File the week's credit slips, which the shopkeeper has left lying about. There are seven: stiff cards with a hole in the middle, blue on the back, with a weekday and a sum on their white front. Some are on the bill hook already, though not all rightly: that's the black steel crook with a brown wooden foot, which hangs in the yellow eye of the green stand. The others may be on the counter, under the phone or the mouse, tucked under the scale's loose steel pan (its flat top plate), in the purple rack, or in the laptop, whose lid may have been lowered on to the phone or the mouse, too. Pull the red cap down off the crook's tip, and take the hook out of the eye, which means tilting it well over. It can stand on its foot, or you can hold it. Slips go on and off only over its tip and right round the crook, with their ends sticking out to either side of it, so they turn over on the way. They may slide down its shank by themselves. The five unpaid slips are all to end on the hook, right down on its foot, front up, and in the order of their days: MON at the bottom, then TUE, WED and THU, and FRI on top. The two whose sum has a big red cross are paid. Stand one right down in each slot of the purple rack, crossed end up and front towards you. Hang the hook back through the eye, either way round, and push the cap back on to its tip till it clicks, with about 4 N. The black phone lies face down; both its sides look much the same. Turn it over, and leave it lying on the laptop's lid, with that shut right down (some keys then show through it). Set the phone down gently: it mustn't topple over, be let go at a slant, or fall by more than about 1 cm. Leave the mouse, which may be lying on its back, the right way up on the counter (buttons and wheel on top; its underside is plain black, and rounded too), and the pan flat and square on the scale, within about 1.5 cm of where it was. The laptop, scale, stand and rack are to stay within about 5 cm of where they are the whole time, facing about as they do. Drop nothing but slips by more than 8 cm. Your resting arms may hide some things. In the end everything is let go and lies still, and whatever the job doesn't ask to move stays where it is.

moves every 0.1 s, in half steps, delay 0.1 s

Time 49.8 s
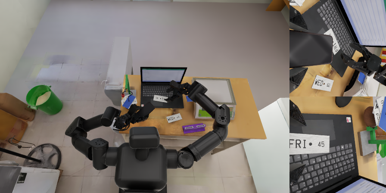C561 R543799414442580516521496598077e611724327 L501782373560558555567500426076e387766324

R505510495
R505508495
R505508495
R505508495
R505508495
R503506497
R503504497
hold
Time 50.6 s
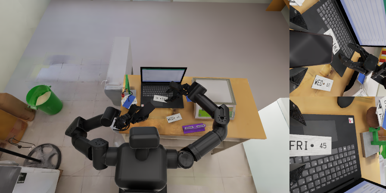C561 R543801414442580515520497598077e610725328 L501782373560558555567500426076e387766324

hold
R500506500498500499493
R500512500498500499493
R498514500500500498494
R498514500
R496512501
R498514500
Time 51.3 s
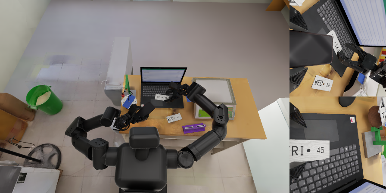C561 R543803414443581514520497598070e610725328 L501782373560558555567500426076e387766324

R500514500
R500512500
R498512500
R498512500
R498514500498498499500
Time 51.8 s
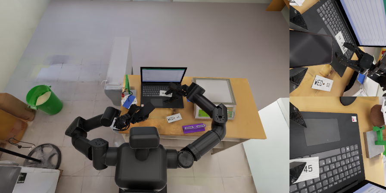C561 R542806414443581514520497598070e609726329 L501782373560558555567500426076e387766324

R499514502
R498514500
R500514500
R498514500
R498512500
